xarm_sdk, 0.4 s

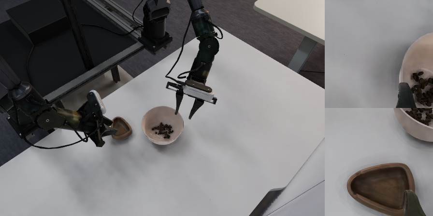R 236 -128 100, 25 64 -72, 95 -29 7, 32. L 378 70 132, 19 -61 -77, -85 -50 18, 39. Camera 653 -299 804, -41 40 -82, 70 71 0
right.set_servo_cartesian([235.9, -127.5, 100.4, 174.5, -43.3, 76.9])
right.set_gripper_position(270)
left.set_servo_cartesian([378.3, 69.6, 131.5, 166.6, -38.0, -51.2])
left.set_gripper_position(338)

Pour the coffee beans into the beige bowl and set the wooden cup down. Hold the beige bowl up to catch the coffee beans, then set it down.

finish()
